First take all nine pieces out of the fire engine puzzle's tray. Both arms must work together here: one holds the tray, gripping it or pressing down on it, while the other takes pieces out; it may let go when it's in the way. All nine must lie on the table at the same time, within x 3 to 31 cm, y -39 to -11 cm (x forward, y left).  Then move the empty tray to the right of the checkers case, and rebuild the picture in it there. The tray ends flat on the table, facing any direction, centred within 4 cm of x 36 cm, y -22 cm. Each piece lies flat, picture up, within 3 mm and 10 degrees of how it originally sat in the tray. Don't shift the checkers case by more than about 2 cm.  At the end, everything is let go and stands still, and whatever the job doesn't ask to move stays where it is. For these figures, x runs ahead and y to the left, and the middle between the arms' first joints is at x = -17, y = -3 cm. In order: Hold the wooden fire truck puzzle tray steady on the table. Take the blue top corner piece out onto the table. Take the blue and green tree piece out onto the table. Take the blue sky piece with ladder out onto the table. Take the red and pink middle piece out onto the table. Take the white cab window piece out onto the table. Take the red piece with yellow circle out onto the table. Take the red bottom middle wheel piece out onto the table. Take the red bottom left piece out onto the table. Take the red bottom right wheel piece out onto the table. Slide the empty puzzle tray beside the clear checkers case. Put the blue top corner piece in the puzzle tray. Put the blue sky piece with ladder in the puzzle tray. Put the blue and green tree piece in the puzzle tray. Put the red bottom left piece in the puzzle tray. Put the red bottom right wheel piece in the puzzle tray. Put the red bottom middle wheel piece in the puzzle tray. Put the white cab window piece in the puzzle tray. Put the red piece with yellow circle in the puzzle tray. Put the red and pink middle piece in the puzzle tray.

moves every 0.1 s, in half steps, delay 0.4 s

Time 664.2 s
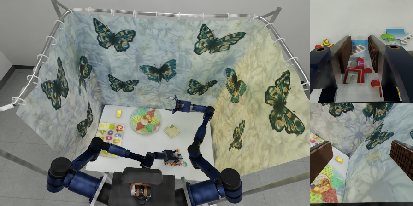C557 R525769426401502517511434574075 L561848351570569519526500403023

L501504502
L500504500
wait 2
L500500500500500500495
L502500499500500500495
L500500500500500500495
L500500500500500500495
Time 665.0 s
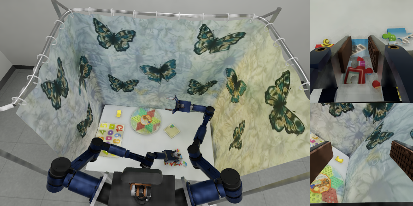C557 R525769426401502517511434574075 L561848351570569519526501403023

L500500500500500500495
L500500500500500500508
hold
hold
hold
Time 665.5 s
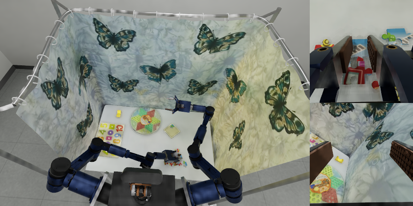C557 R525769426401502517511434574075 L561848351570569519526501403021

hold
L500492500
L500486500
L500486512500498500500
L499490524500496500500
L498492530500494500500
L498492530500494500500
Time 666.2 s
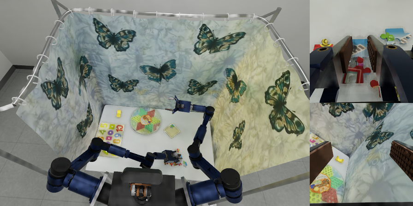C557 R525769426401502517511434574075 L561848351570569519526500403021

L498492527500494500500
L498492527
L498492527500496500500
L498494527500494500500
L498496527500494500500
